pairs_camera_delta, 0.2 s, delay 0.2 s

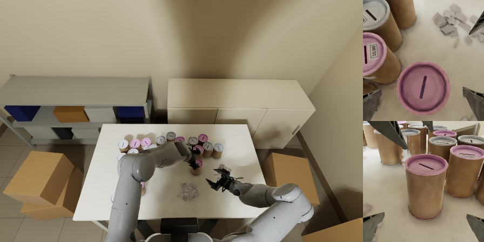R 185 336 1165, -68 -22 69, 68 -55 49, 81. L 88 254 1171, 42 37 83, 39 75 -54, 82. Camera 1208, 3 -64 -77

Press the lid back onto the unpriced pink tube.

R: position x=+0 y=+0 z=+0 grip=+1 | L: position x=-12 y=-13 z=-25 rotation rx=+0.1 ry=-0.1 rz=-0.3 grip=+1
